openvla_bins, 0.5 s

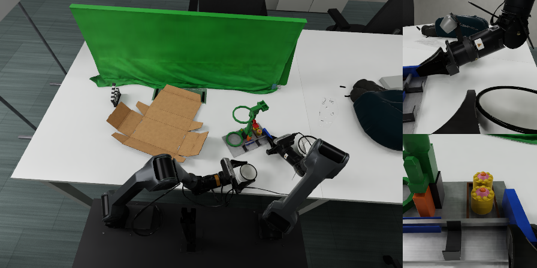R 339 22 1063, -40 -52 75, 91 -35 23, 11. L 197 160 917, 96 -21 20, 28 82 -49, 76. Camera 934, 2 -52 -85

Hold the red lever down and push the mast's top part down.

128 128 128 128 128 128 66 127 127 128 127 128 127 252
